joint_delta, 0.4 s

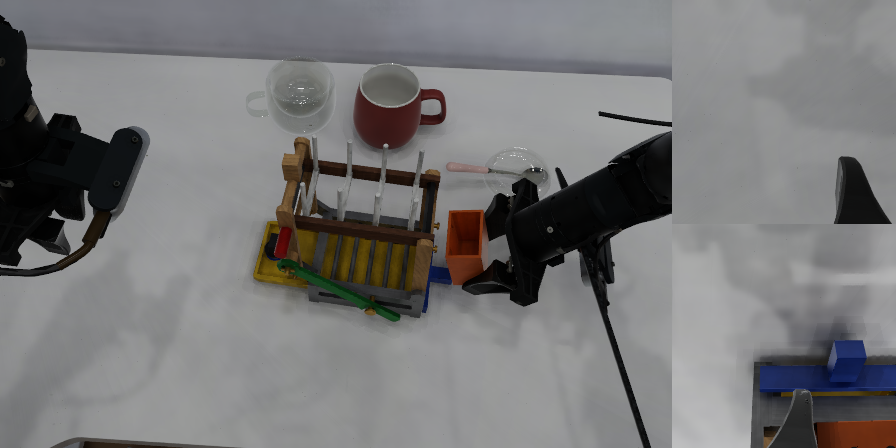R joints 3 136 -66 66 37 43, 366 -159 62, 6 55 -83, -99 11 1, 60. L joints -10 104 -59 6 48 79, 310 254 188, 0 5 -100, -100 9 0, 29. Camera 8 -16 694, 54 3 -84, 5 -100 0

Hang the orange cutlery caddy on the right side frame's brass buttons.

R503500496508506497459 L500500500500500500501
